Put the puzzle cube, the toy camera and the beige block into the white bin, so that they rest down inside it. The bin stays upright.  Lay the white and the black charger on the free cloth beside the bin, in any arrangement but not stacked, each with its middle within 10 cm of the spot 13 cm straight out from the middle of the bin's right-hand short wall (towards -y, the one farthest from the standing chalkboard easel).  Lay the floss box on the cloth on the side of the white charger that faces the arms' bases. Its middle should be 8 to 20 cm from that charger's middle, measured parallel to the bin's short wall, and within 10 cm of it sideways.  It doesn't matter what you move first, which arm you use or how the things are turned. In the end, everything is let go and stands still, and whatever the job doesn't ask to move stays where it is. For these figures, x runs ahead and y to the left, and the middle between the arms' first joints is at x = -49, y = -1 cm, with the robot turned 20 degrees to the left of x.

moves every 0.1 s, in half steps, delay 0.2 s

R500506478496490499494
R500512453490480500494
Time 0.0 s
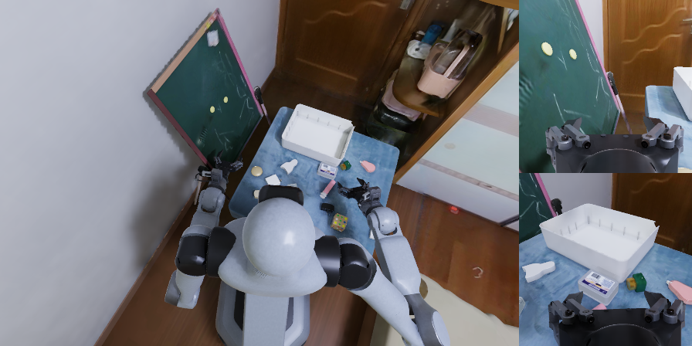C563 R598791392485557581598499520090e623746241 L470793430522528593597499477090e434784272

R508520432483466495495e550390487
R510524421478456492500e559376502
R513528414473448487500
R513528414475446484500
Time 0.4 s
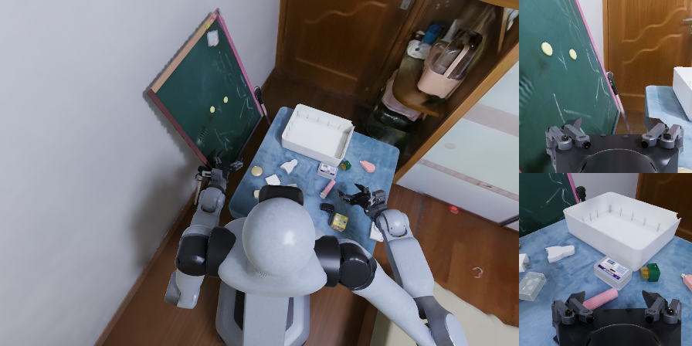C563 R596793382470563572592500539084e629734239 L470793430522528593597499477090e434784272

R512526421478446482500
R512526419478446480500
R509526415482448479500
R507524415486450480500
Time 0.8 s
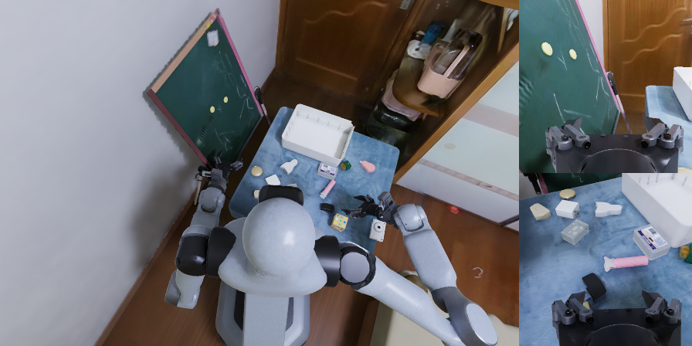C563 R596798364454578543569500572084e637718243 L470793430522528593597499477090e434784272

R504520432489466486500
R504514457494480491500
R498508476497490496500
R499502492
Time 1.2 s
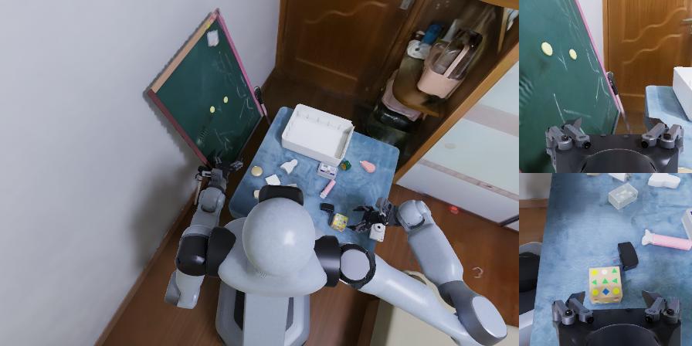C563 R598803349455586522545501589084e639712246 L470793430522528593597499477090e434784272

hold
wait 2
R485526505500498500500
R470554512500496500500
R463566511
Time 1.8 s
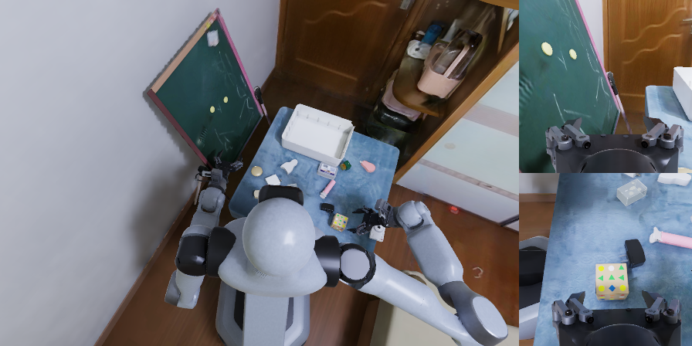C563 R597804347455587521542501591084e640711247 L470793430522528593597499477090e434784272

R468564512
R479546506
R488530500
R496516503500500500460
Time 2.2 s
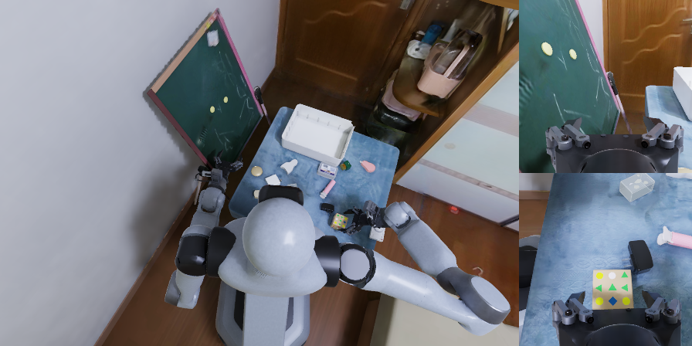C563 R591816350454587520541501591084e644709257 L470793430522528593597499477090e434784272

R498508502500500500460
R501502504500500500460
R500502502500500500460
R500502502500500500460
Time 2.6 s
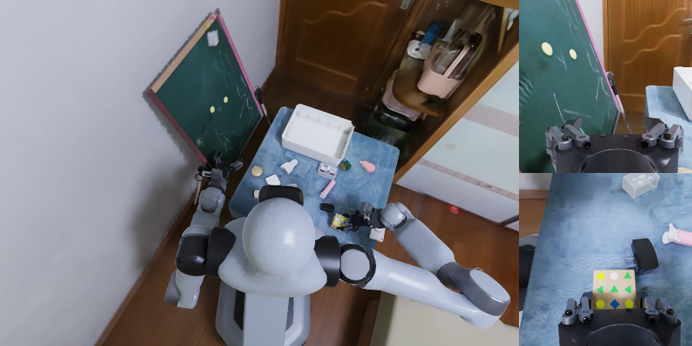C563 R589819350454587519540501591056e645708261 L470793430522528593597499477090e434784272

R500500502500500500460
R502500500
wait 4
R500474502
R500446502
R496406525504502499490
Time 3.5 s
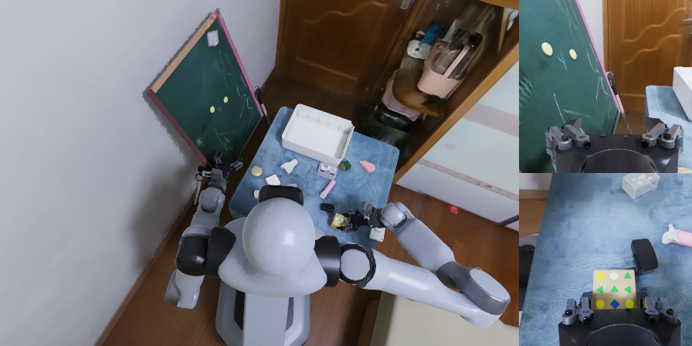C563 R590818350454587519540502591056e645708260 L470793430522528593597499477090e434784272

R495382541504504499490
R494386580504506501490
R492402605504506499490
R498434624502506498490
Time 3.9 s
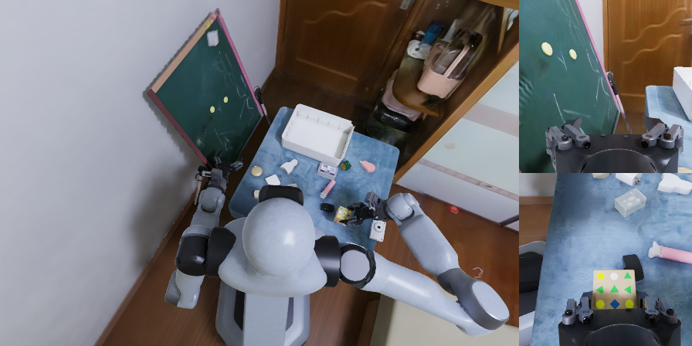C563 R590801355455587519543502590056e644710257 L470793430522528593597499477090e434784272

R498456635502506500490
R504482637502508498490
R504494637500510498490
R504500637500510498490
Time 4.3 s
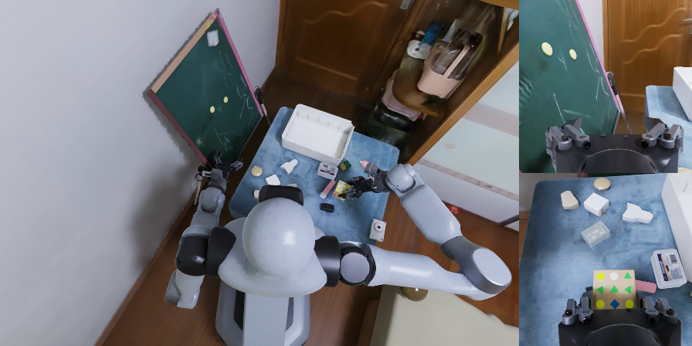C563 R588788380455587523547501588056e648703279 L470793430522528593597499477090e434784272

R505504639500510498490
R503504642500510498490
R503502642502510498490
R503504642502510500490
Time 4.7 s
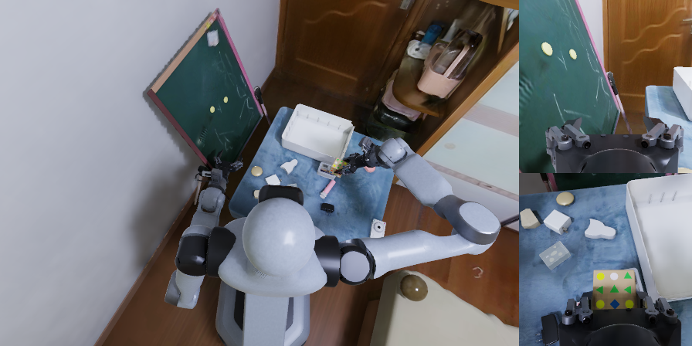C563 R587788408457587525553502585056e645693307 L470793430522528593597499477090e434784272

R503506642500510500490e435484623
R502524638500510500490e426500623
R508542635502510498490
R509582606500510498490
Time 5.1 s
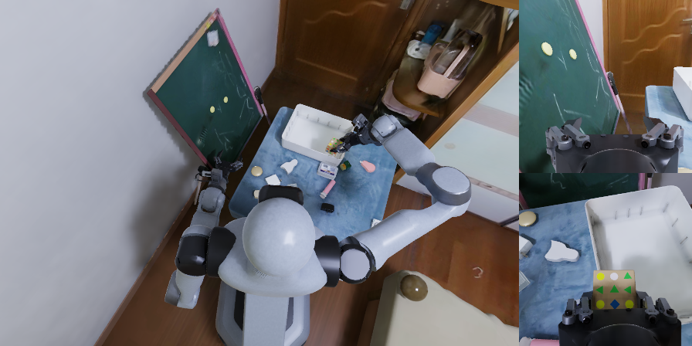C563 R586788436458586528558501581056e635691332 L470793430522528593597499477090e434784272

R505602586500508498490
R506610546498506498490
R504604522
R505572507
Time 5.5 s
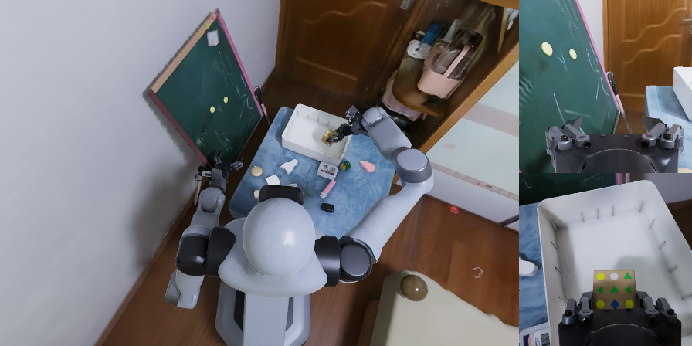C563 R586804456461587530562501579056e621700351 L470793430522528593597499477090e434784272

R500544502
R499516506502502502518
R497506505502500502518
R494502501500500500516
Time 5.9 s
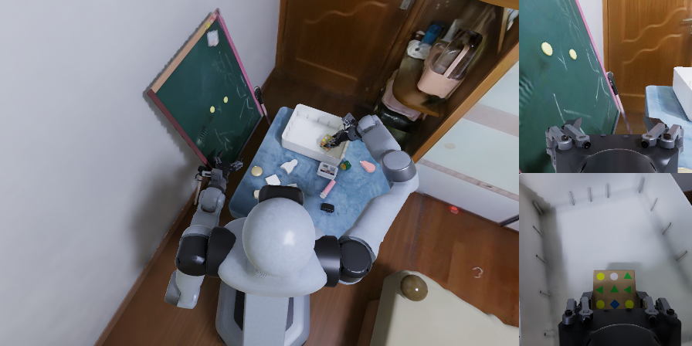C563 R588817457462587530563501578056e616709355 L470793430522528593597499477090e434784272

R496502501500500500506e493494505
R494502501
hold
hold
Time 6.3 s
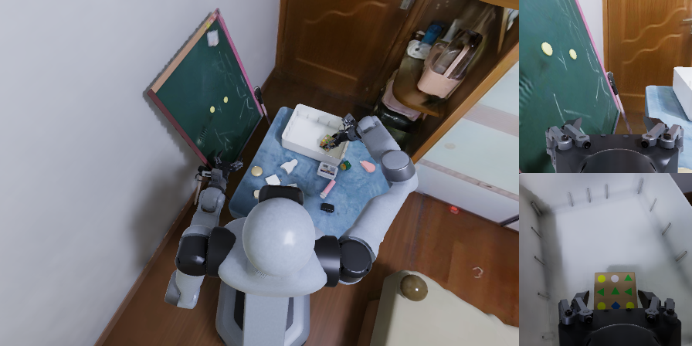C563 R587818458461587531563501578073e615709355 L470793430522528593597499477090e434784272

hold
hold
hold
hold
hold
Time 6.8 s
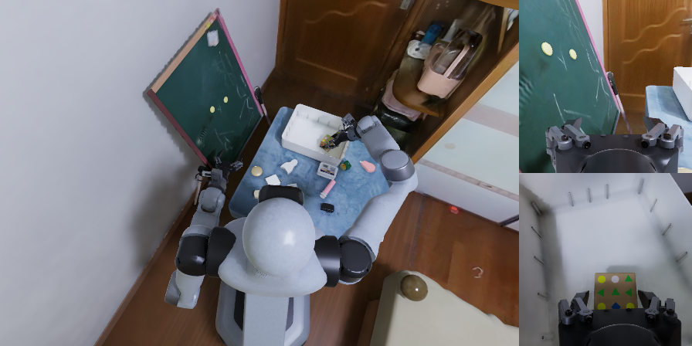C563 R587818458461587531563501578073e615709355 L470793430522528593597499477090e434784272

hold
R500472500
R500444500
R502398498
R502374489501498504500
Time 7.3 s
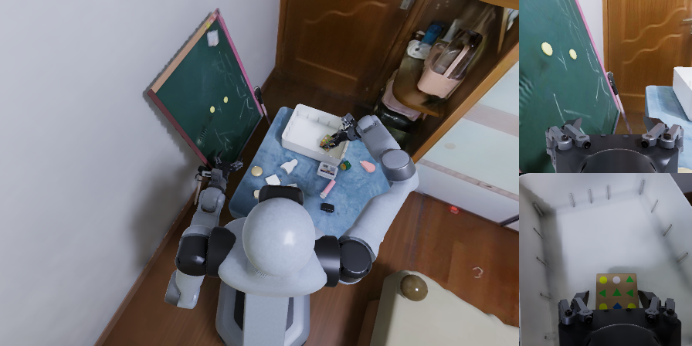C563 R587815458461587531563501578073e616706354 L470793430522528593597499477090e434784272

R502364477505496507500
R507372462505496507500
R512416431505496507500
R513452412505496507500
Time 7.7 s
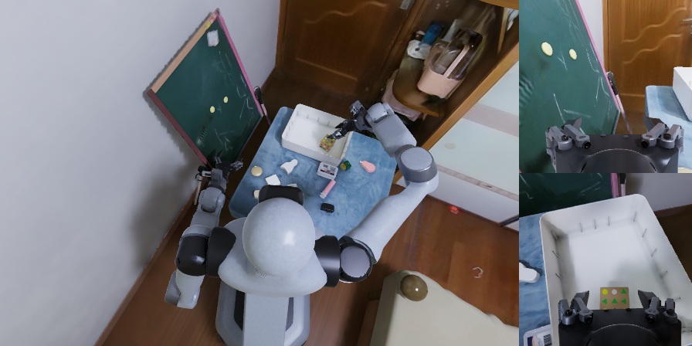C563 R588791455459585532562501578073e624694346 L470793430522528593597499477090e434784272

R518512385504494509508
R519540377506494511508
R523566368506494511506
R520566373506494511500
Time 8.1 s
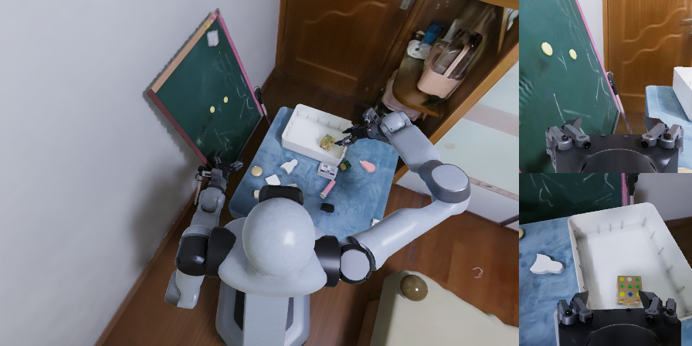C563 R593784437453581535560500580077e637689328 L470793430522528593597499477090e434784272

R515574390504496509500
R513582404503496508500
R506570440501498506500
R504558467
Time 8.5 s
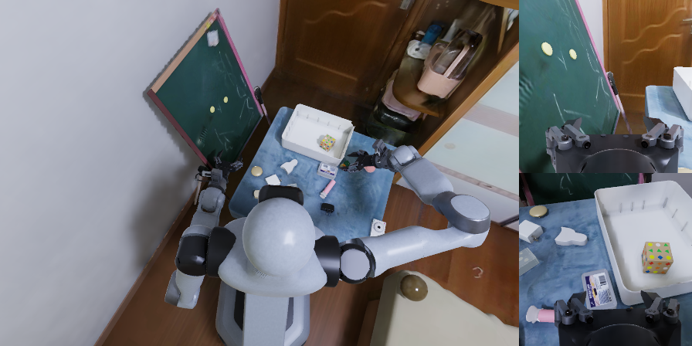C563 R598798415447576538558500582081e646695309 L470793430522528593597499477090e434784272

R501526492
R503510495
hold
hold
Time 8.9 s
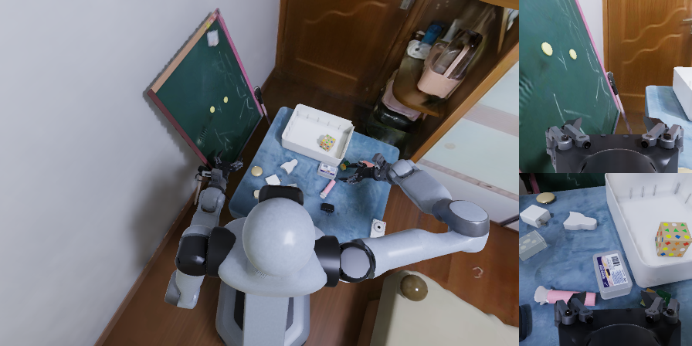C563 R598807408445575537557501582081e646698307 L470793430522528593597499477090e434784272

hold
R491514506502498502500
R480526512503498504500
R476536512
R478536514
R478532514
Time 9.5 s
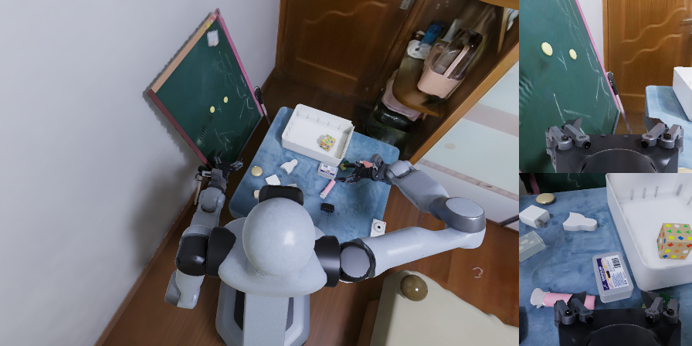C563 R596810410444573538557501582081e646699310 L470793430522528593597499477090e434784272

R480528514
R484522511
R486520511
R489516508
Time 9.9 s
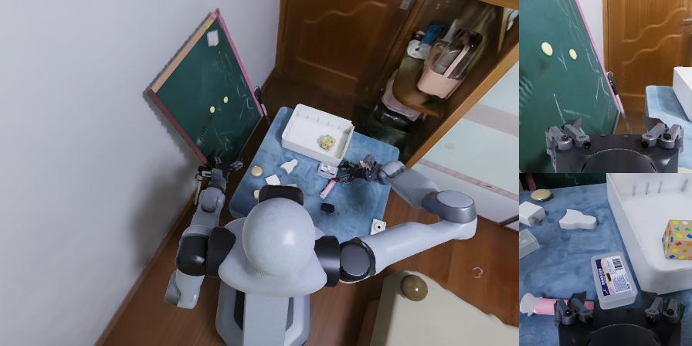C563 R592816413444573538557501582081e644701317 L470793430522528593597499477090e434784272

R491512506
R495510505
R495508505
R496504503500500500460
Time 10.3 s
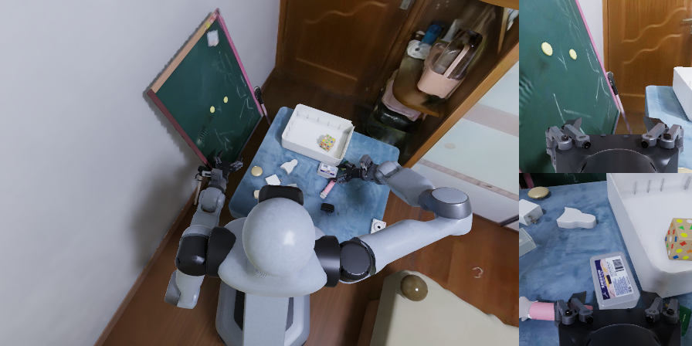C563 R589819414444574538557501582081e642702320 L470793430522528593597499477090e434784272

R496502503502500500460
R498500502502500500460
R498502498500500500460
R498502498500500500460
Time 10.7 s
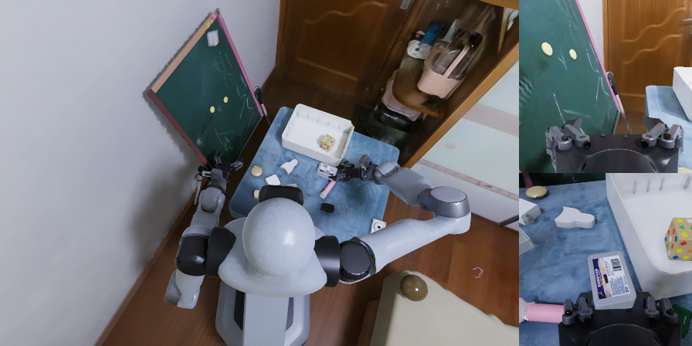C563 R589819415444573538557500582062e642703321 L470793430522528593597499477090e434784272

R498502498500500500460
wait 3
R504478497
R509456496
R548438485
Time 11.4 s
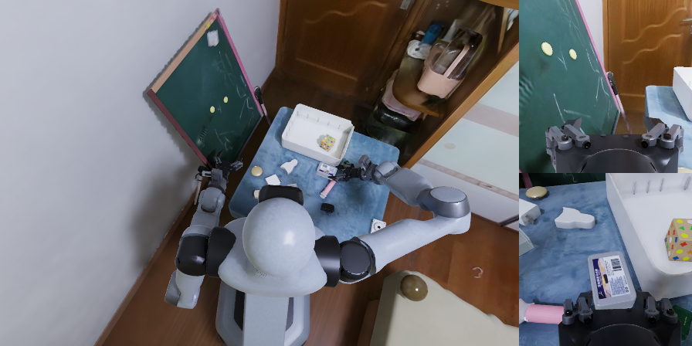C563 R589819415444573538557500582063e642702319 L470793430522528593597499477090e434784272

R582434469
R619460458
R629482461
R642506475500500500490
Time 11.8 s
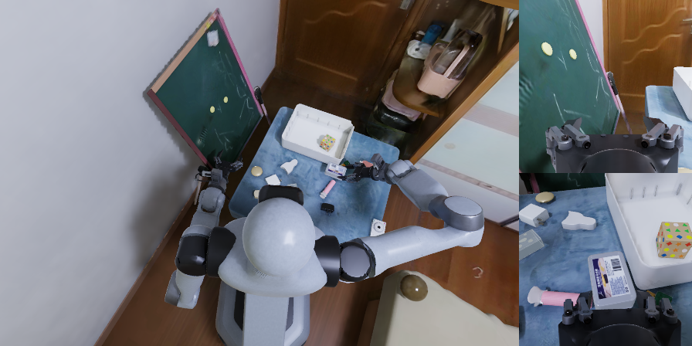C563 R600809409443573538556501583063e646699310 L470793430522528593597499477090e434784272

R647516492
R624540502
R596556505
R549550501
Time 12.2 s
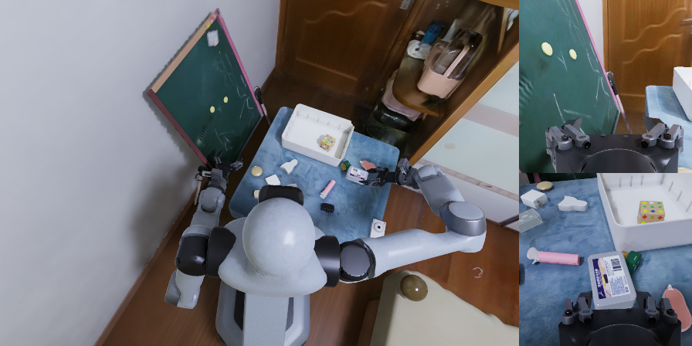C563 R625810405442572537555501583063e646701308 L470793430522528593597499477090e434784272

R525536502
R507516505500500500514
R503504506500500500514e495494517
R503498506502502500512e496490511
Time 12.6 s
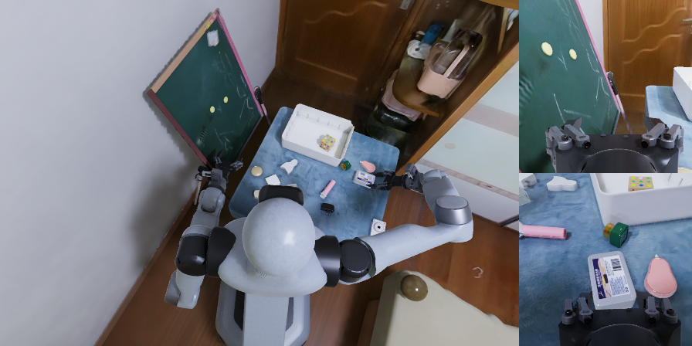C563 R634819404443573537556501583063e644706315 L470793430522528593597499477090e434784272

R506498501
hold
R501496504
hold
